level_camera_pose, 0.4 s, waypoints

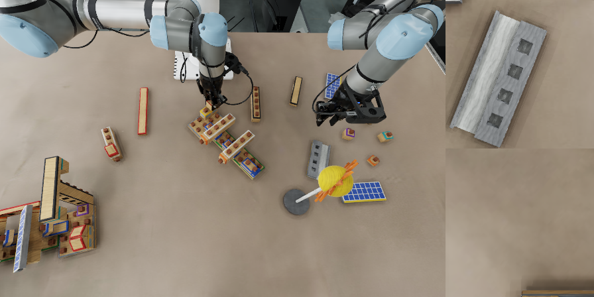R -11 631 488, -1 100 0, 67 1 -74, 32. L 362 544 365, 0 100 0, -100 0 -4, 43. Camera 697, 5 90 43, 100 -5 0
R497658372499600500567501426032 L590636341500600500400500496043

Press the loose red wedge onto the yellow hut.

R497658372499600500567500426001 L591636341500600500400500496042
